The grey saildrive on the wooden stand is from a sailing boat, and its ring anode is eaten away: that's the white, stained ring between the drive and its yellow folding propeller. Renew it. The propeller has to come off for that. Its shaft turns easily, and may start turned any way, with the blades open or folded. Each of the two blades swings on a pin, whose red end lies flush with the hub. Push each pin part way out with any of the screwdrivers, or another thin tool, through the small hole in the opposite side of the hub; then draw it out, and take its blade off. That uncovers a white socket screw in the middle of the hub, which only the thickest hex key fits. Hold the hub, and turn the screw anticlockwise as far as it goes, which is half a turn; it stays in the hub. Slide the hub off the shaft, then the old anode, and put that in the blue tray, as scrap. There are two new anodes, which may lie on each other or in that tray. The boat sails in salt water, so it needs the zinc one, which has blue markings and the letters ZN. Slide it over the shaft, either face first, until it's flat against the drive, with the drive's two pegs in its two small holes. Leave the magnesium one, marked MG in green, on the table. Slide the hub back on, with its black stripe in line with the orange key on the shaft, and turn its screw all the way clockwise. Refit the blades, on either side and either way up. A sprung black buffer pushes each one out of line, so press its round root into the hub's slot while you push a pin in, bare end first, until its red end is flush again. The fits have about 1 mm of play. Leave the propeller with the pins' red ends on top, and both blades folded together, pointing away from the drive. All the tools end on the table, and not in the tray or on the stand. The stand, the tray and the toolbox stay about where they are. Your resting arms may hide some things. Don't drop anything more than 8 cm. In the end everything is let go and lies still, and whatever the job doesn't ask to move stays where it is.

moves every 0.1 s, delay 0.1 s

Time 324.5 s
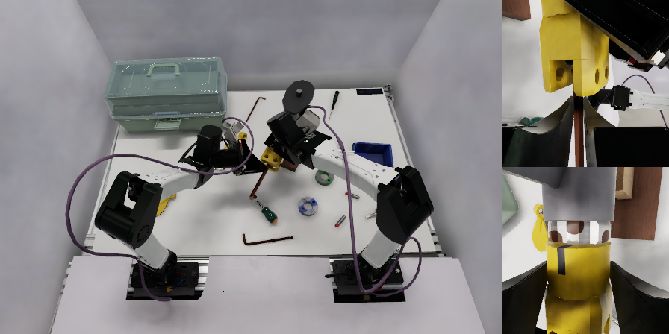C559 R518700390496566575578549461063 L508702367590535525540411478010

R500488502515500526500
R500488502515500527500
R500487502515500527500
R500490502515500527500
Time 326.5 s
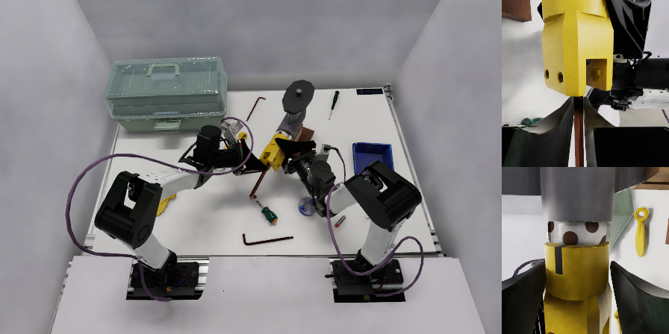C559 R519701390463503593505600499080 L507702368590535526541412477010

R502495499
R502494499
R501495499
R501497499
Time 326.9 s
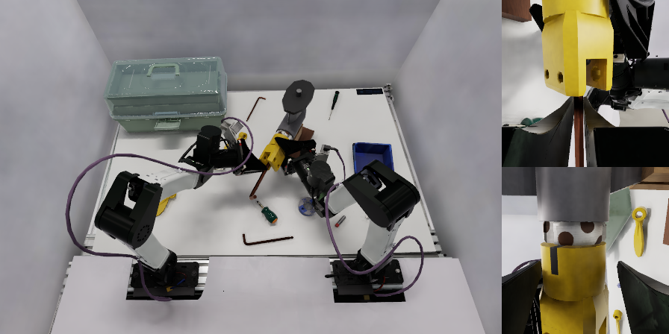C559 R519700390463502593504600500081 L507702368590535526541412477010

R501498499
hold
R498494502501500500500 L500501499496501494492
R495487504503500499500 L499501500494500488492
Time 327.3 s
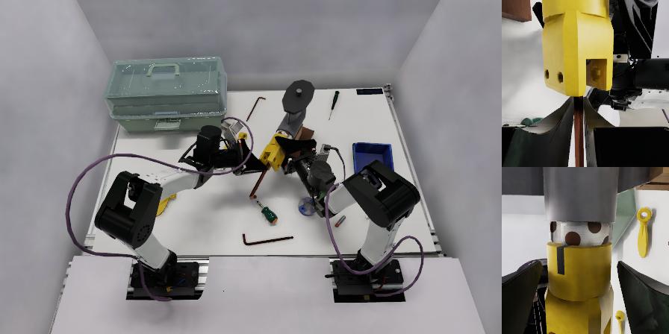C559 R519699389463500593504600501081 L507702368590535526540411478010

R495486504499500493500 L499501500491501483492
R495486504496500486500 L500501499490502480492
R496485504493501480500 L500500499492502485492
R498488503491502477500 L500500500495501491492
